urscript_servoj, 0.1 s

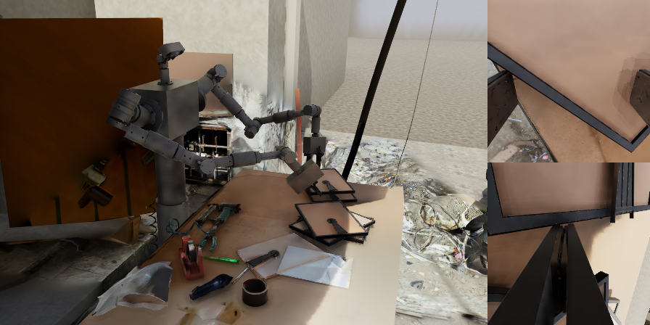R joints 162 -115 -95 -32 16 50 -77, 641 143 67, 51 42 -75, 70 29 65, 0. L joints 51 86 -95 -74 -38 102 3, 554 428 76, 5 -24 -97, -38 -90 20, 78. Camera 939 -1676 875, -32 88 -34, 94 34 0
servoj([2.8285, -2.0003, -1.6533, -0.5660, 0.2762, 0.8647, -1.3427]) # right
rq_move(255) # right
servoj([0.8844, 1.5096, -1.6505, -1.2924, -0.6618, 1.7768, 0.0444]) # left
rq_move(0) # left

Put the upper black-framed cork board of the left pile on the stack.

servoj([2.8154, -1.9898, -1.6403, -0.6537, 0.2867, 0.9177, -1.3372]) # right
rq_move(254) # right
servoj([0.8627, 1.4887, -1.6733, -1.3309, -0.6994, 1.8227, 0.0550]) # left
rq_move(3) # left
